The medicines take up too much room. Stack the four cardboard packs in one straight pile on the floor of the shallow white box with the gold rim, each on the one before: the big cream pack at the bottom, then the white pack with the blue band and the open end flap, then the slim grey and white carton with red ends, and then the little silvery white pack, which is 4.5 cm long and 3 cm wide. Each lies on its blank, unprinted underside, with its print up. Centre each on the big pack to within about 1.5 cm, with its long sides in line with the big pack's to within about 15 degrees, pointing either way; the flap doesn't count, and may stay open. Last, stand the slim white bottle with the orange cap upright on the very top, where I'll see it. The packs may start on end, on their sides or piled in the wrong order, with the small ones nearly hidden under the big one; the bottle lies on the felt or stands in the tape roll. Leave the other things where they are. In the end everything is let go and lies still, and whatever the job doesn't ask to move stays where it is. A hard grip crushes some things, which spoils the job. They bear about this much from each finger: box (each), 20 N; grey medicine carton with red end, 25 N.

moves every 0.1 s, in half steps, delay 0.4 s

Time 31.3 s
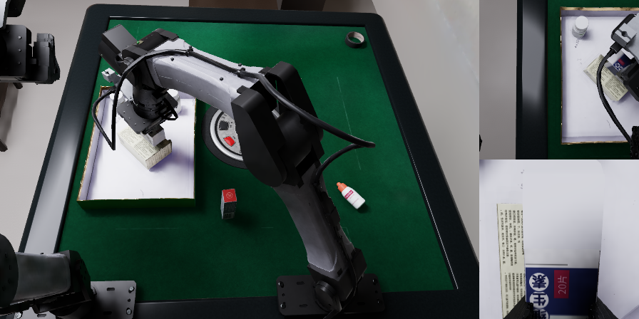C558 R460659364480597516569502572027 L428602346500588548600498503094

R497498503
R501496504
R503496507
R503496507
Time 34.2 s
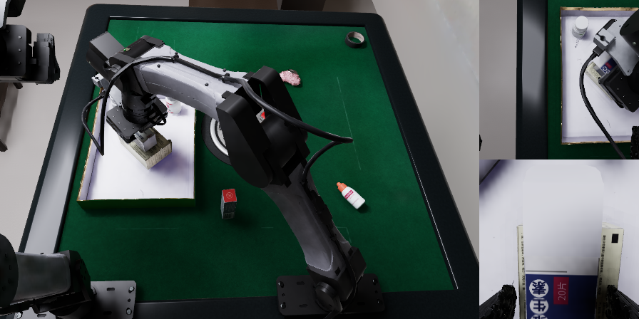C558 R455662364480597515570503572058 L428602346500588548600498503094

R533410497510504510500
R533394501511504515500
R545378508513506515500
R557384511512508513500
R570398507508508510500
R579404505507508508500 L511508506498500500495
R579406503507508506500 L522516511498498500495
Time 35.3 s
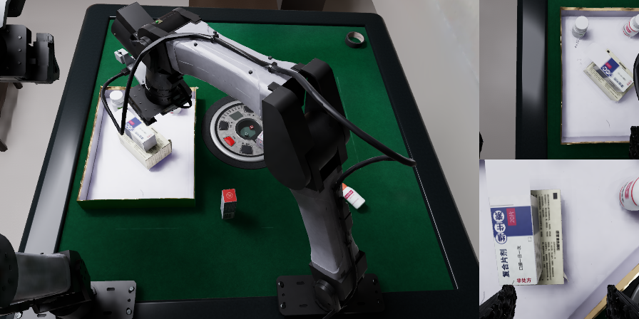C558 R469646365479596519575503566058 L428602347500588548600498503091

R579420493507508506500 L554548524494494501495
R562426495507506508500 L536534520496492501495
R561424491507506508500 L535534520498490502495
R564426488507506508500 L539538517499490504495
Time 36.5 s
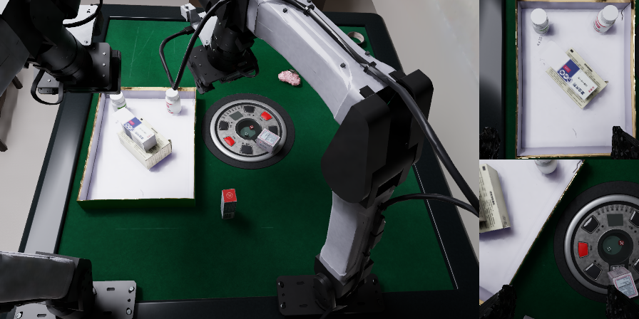C558 R497625368481595524584503554058 L450614353500590544600498503070

R578424482513512507500 L560544497505492505495
R561434485513508507500 L541534499505492503495
R561436483513508507500 L537530498507490504495
R567438484513510507500 L541534493509488504495
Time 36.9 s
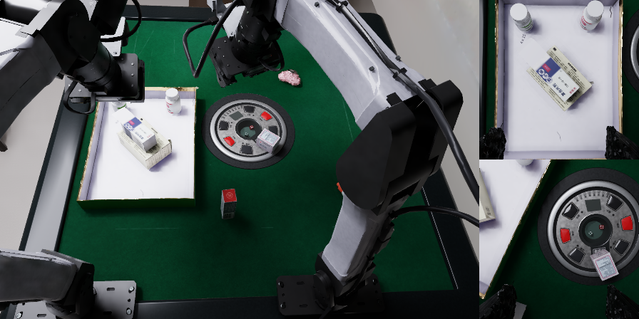C558 R507619368482595526588503548058 L459619353499590545600499504063

R583434486515514507500 L559542484509492504495
R563440485515510505500 L539534490507492504495
R559446482517510506500 L535532491510488502500
R565456484517512506500 L538534486512488503500
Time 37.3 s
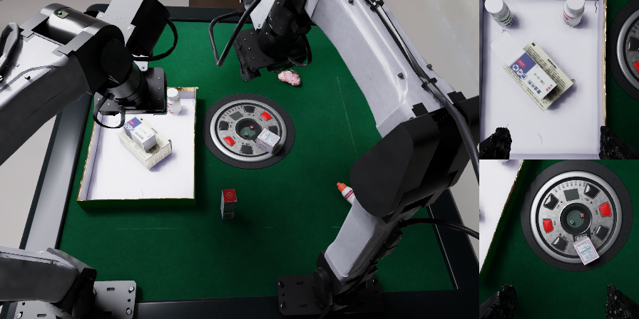C558 R518615368484595528591503541058 L468623351499589546600499505056

R581462487517516506500 L555540475512492503500
R592476492516520503500 L558542470514492501500
R584488498518518502500 L552540470516490500500
R577496503518516502500 L548540468517490498500
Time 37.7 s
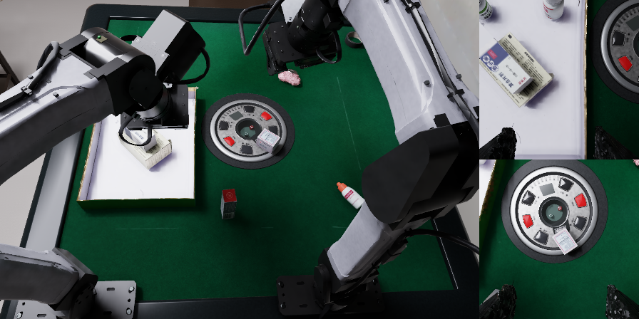C558 R529611368486594531594503533058 L477627348499587549600498505051

R549488509520508502500 L547538463517490496500
R520474513522502503500 L548536459520490494500
R499466512524496503500 L544534460520490494500
R494466507522494503500 L538534457520490492500
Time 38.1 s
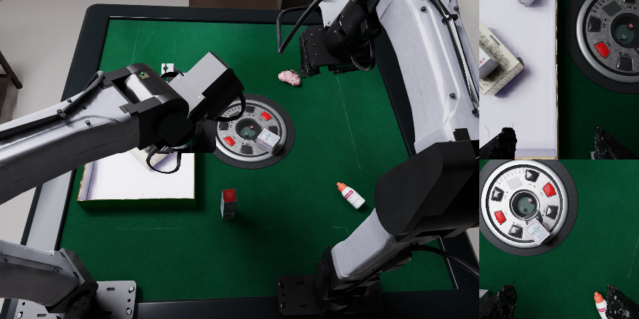C558 R545612367491594533598503519058 L489633342501585553600496503051

R495468505520496502500 L537534455523490491500
R493468503520496502500 L530530455521492490500
R495472503516496502500 L526528457521492490500
R497482503512498501500 L516526465519492490500
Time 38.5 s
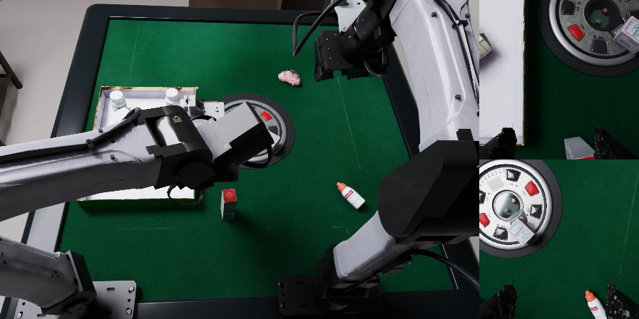C558 R550613368492594534599503515058 L499638333506581558600492502050

R499494506 L511524470518492492500
R499502504 L505522477516492493500
L499516487515492497500
L493520494514492501500
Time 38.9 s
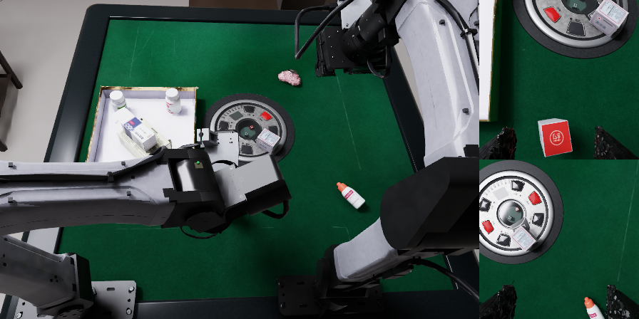C558 R549609367491591541599503516058 L506642324512576564599485500050

L490522498513492505500
L488526497511494506500
L488526497510494508500
L486524499510496508500
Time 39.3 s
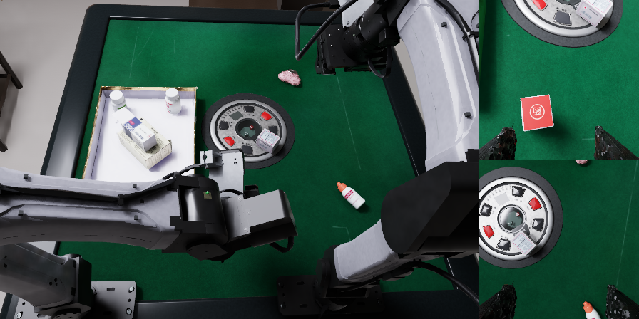C558 R549609368491590542599502517058 L510645319516573567598479500050

L486524497510496510500
L484522498510496510500
L484518500510496508500
L481512504508498508500
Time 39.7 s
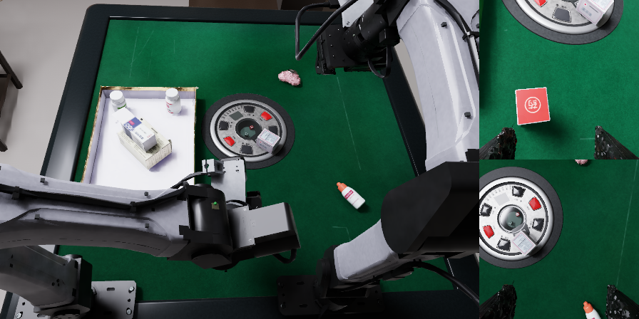C558 R549609368491590542599502517058 L511647318515571568598478501050

L481510504508498508500
L481508504508498510500
L481508504508498510500
L481508504508498510500
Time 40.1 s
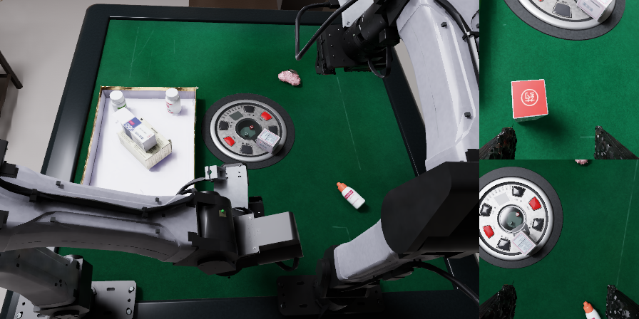C558 R549609368491590542599502517058 L512650317514571569598478502050

L485506503505500507500
L489504502503500505500
L496500501
hold
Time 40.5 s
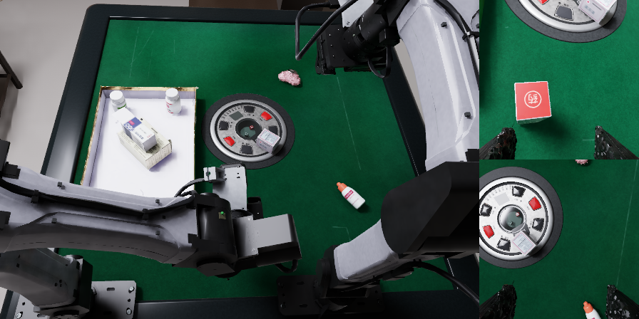C558 R549609368491590542599502517058 L511650317513570571598479502050

hold
hold
L497516503498498508500
L496534509497494512500
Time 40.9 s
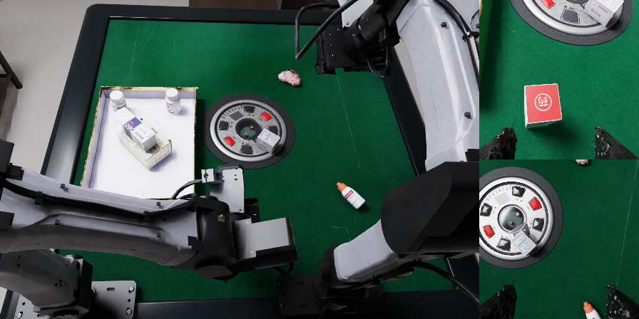C558 R549609368490590542599502517058 L510651318511568572598481502050

L493546515496490518500
L494544519497490516500
L496528518498490510500
L500516520499490506500
L504512519498490502500
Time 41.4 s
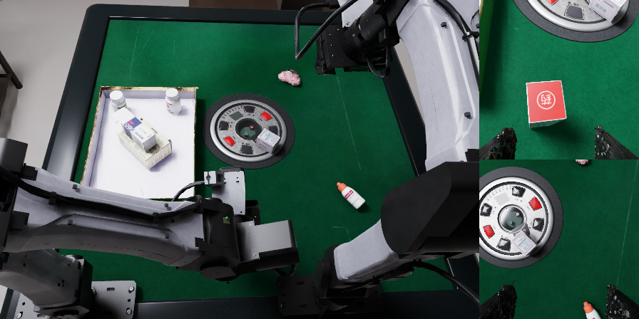C558 R549609368490590542599502517058 L509654318508569572599486502050

L505510522498490502500
L506504518498492500500
L509504516498492500500
L509504516500492500500
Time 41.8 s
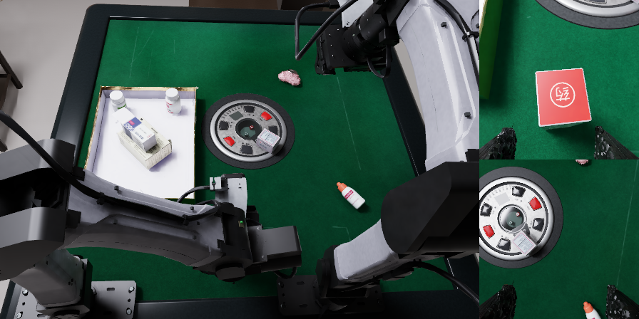C558 R549609368490590542599502517058 L507661319499571571600496505050

L509506516500492500500
L505506515498492500495
L505502515498492498495
L507496514501494496495
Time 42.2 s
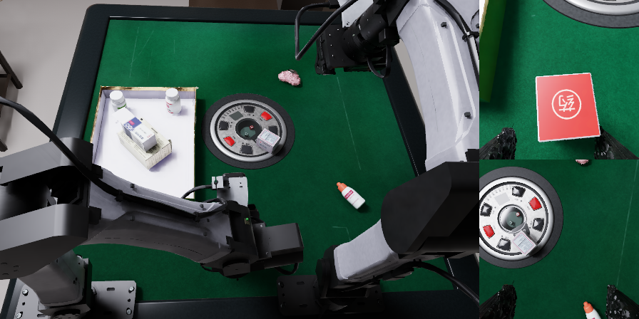C558 R549609368490590542599502517058 L507663320496571570600499507050

L510496512501494496495
L510494510499494496495
L510494510499494496495
L508492510499496496495
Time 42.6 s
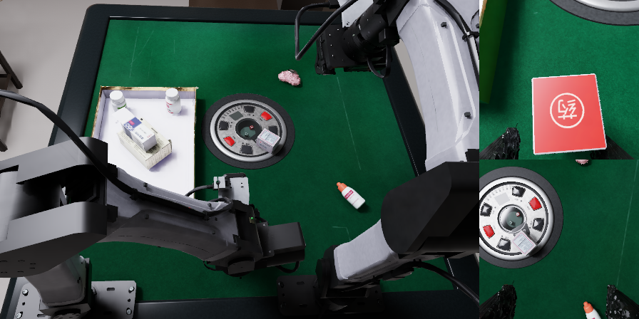C558 R549609368490590542599502517058 L506665321493571570600501509046

L506494510499496496495
L504496509500496498495
L503498505500498498495
L502500500500498500495
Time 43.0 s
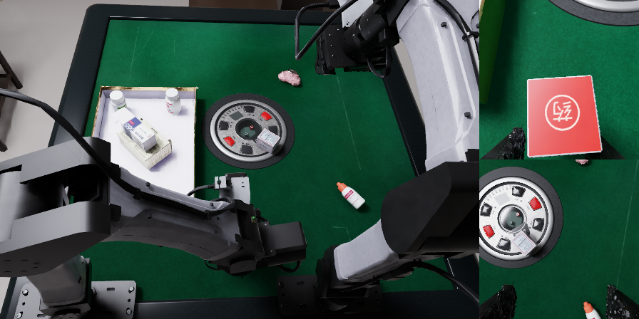C558 R549609368490590542599502517058 L507665321493571570600501509039

L498500500500500500495
L498500500500500500495
L498500500500500500495
L498500500500500500495
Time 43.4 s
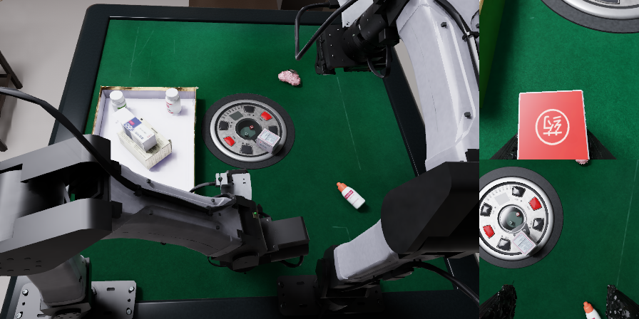C558 R549609368490590542599502517058 L508664323493571570599499511032

L498500500500500500495
L498500500500500500495
L498482502501500494495
L498464502503500488508
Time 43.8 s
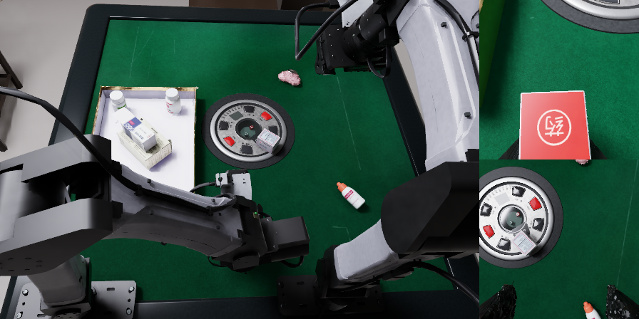C558 R549609368490590542599502517058 L508664323493571570599499511025

L496444507503506488500
L492428510504510491500
L484438519503518507500
L477456522501524525500
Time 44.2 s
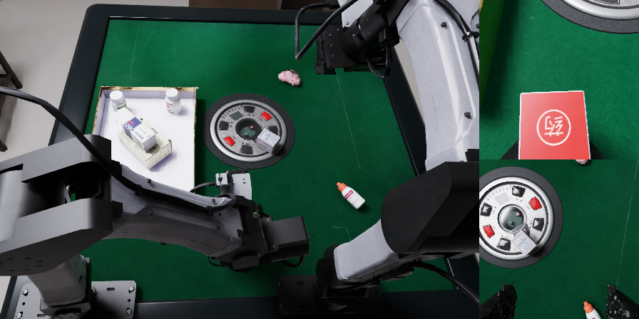C558 R549609368490590542599502517058 L508664323493571570599499511024

L472472525500530539500
L474472527498534545500
L477466528496536544500
L479462528496536544500
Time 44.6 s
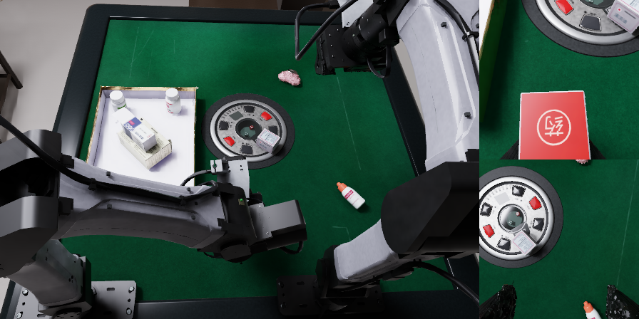C558 R549609368490590542599502517058 L508655325499570572599493508024

L482460527496538544500
L482462525496538544500
L478464526494538544500
L477462528494536544500
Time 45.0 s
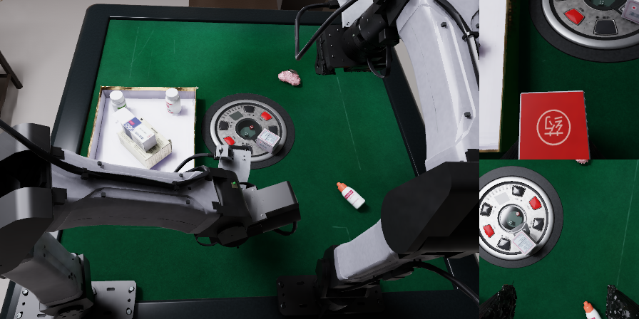C558 R549609368490590542599502517058 L503654331493570571599514496024

L477462528495536542500
L480462526493538541500
L478464524493538541500
L478462526493538541500
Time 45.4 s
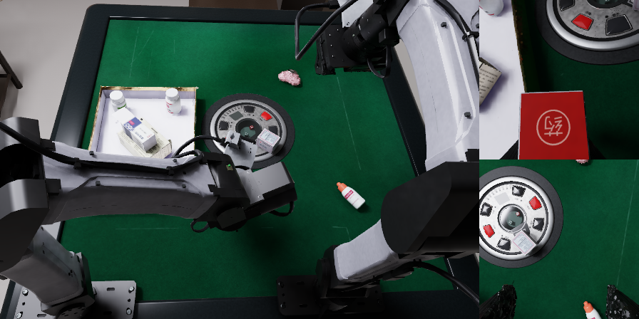C558 R549609368490590542599502517058 L500651335488570570592535481024

L478462526491536541500
L478462526491536541500
L478464524491536541500
L476466523489538541500
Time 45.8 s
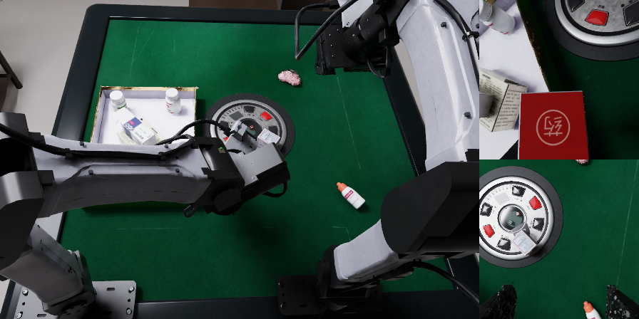C558 R549609368490590542599502517058 L495649340483570569578553466024

L476466523489538541500
L476464525489536541500
L476464523489536539500
L476466523487536538500
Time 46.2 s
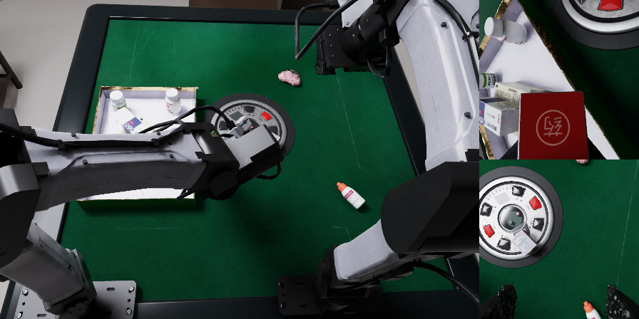C558 R549609368490590542599502517058 L491647345478570568559565453024

L474468523487536540500
L474466523487536540500
L475466521486536538500
L473468521486536538500
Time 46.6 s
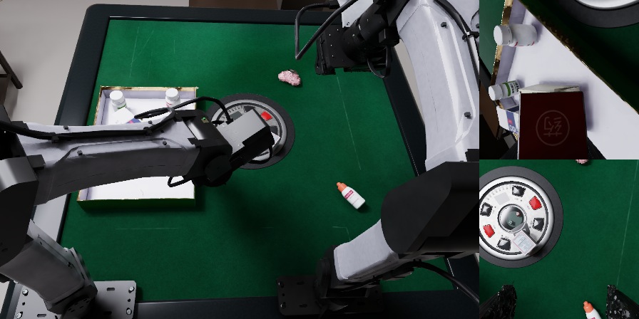C558 R549609368490590542599502517058 L487645349473570567537571440024

L471468520486536538500
L473468521484536537500
L473468521484536537500
L473468521484536537500
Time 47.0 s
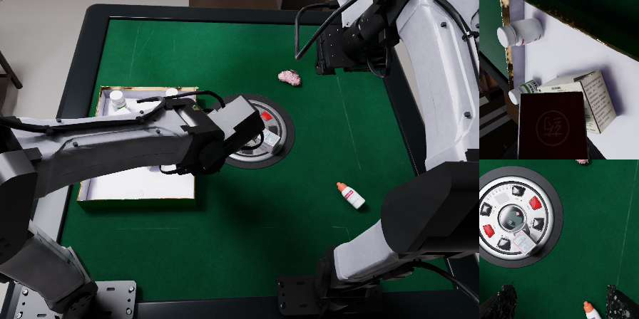C558 R549609368490590542599502517058 L482644353468569565512571430024

L471470518482536537500
L471470520482536537500
L471470520482536537500
L471472518482536537500
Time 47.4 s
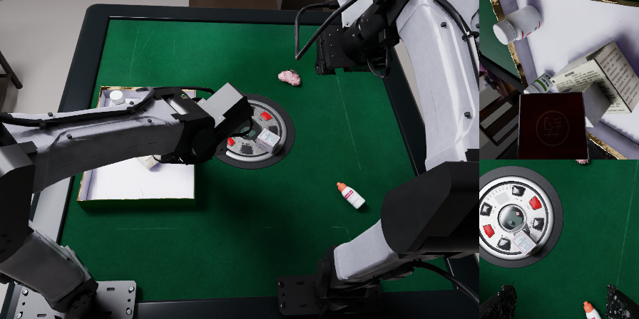C558 R549609368490590542599502517058 L476643356464569562489563423024

L471472518482536535500
L471472518482536535500
L469474520480536535500
L469474518480536535500
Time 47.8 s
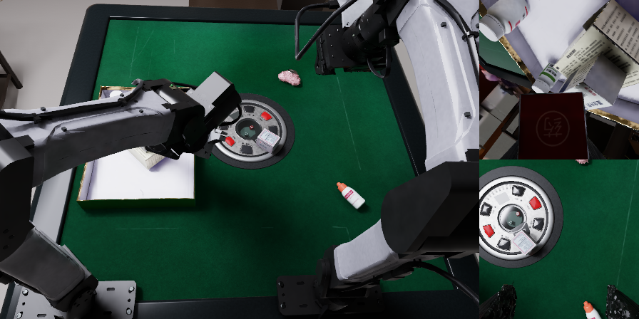C558 R549609368490590542599503517058 L471643359459569560466549420024

L474484517479534532500
L478492516479532530500
L489492514487524520500
L497502512491518512500
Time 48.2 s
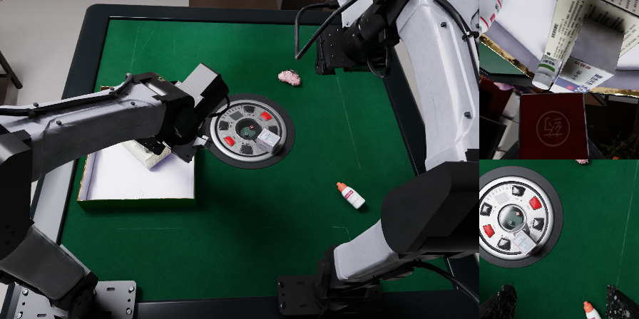C558 R549609368490590542599503517058 L465643361454569556447530421024

L504510511494512509500
L506516510494508507500
L504522509492506507500
L504522509492506507500
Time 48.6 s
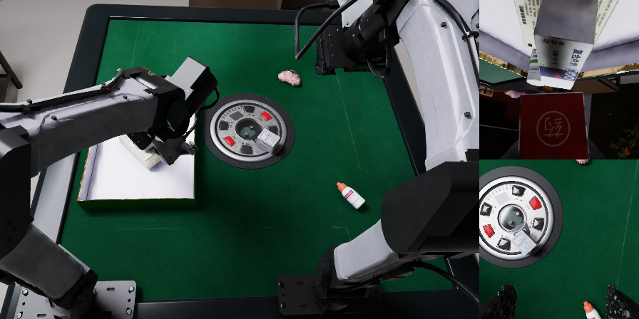C558 R549609368490590542599503517058 L460643362451569554435513425024

L504518509495506505500
L504516509495506505500
L504512509497504503500
L504508509
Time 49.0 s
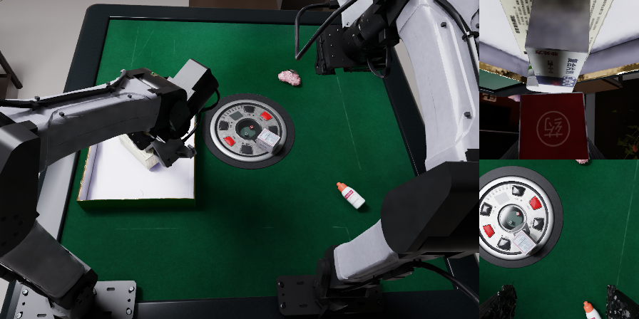C558 R549609368490590542599503517058 L460645362450569552432507427024

L505504507
L507500508
L507500508
L506500510
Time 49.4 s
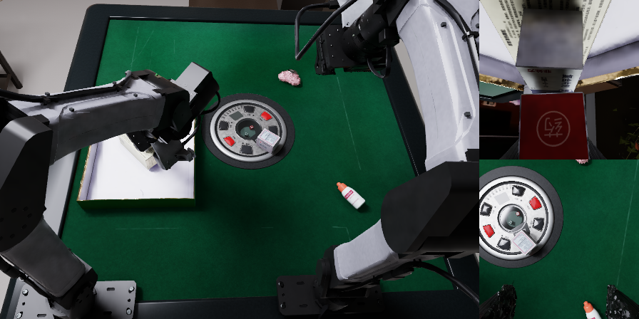C558 R549609368490590542599503517058 L460648362449569550432503427024

L505500507
L505500505
L503500505
hold
hold
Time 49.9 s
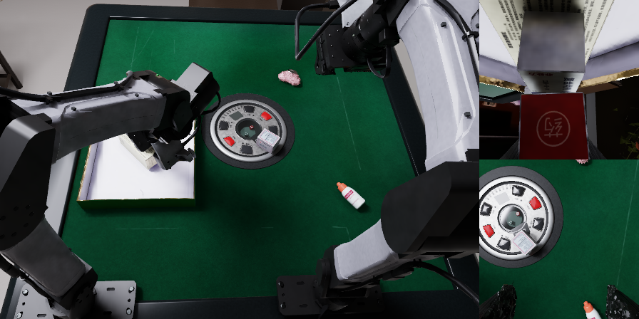C558 R549609368490590542599503517058 L460648363449569551431502427024

hold
hold
L498500502
L497498503498502502500
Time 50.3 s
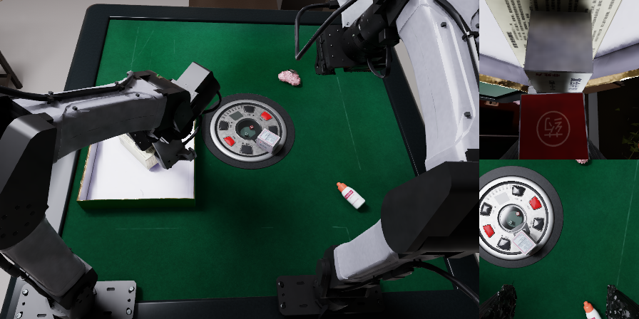C558 R549609368490590542599503517058 L460648363449569552431503428024

L497498503
L499500504
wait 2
L502496502
L502496502
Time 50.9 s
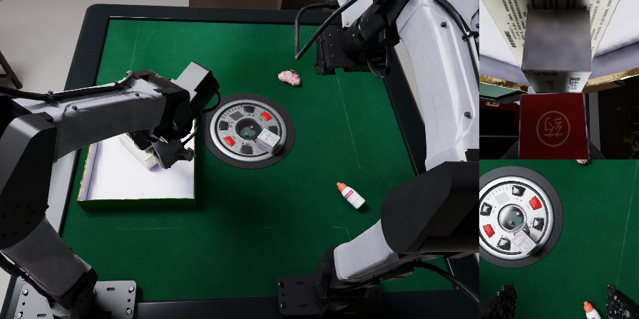C558 R549609368490590542599503517058 L460648363449569551430502428024

L500504502498500500500
L500512500
L500514498496500501500
L502514498496500501500
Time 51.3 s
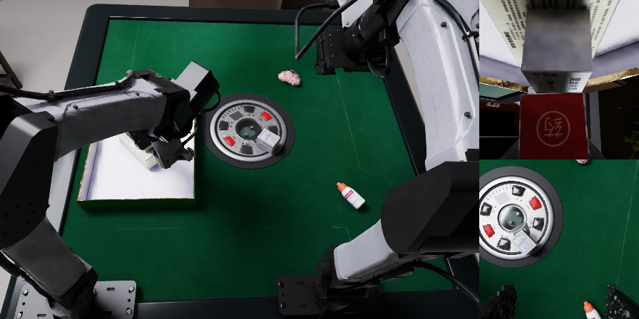C558 R549609368490590542599503517058 L460648364449569551430501429024

L500516498495500503500
L500514498
L500512498
L500506498498500500526
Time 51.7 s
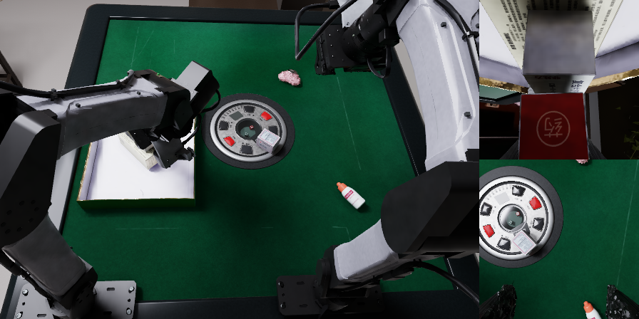C558 R549609368490590542599503517058 L460649364448569551430500428024

L501504496498500500526
L501504496498500502514
L501504496
L500504498
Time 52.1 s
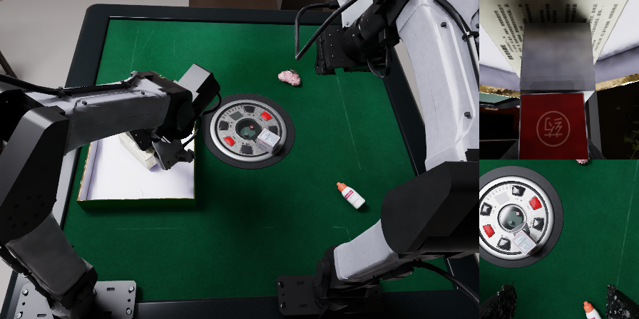C558 R549609368490590542599503517058 L460651364448569550430499428030

hold
hold
hold
hold
